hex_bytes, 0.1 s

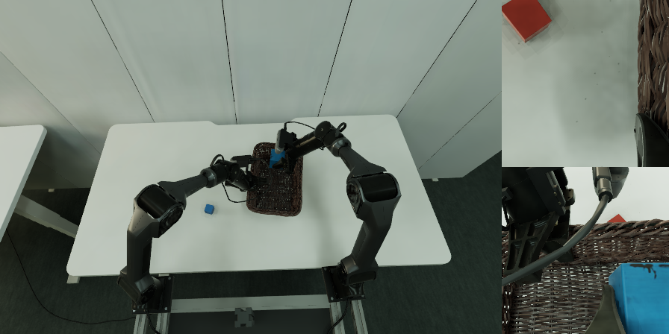R 76 809 503, -64 77 8, 15 3 99, 50. L -9 902 439, 36 91 18, 93 -34 -13, 10. Camera 998, -2 86 51, 100 2 0

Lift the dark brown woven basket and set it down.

8017FB7FE800800800E65800800800800800800FFF
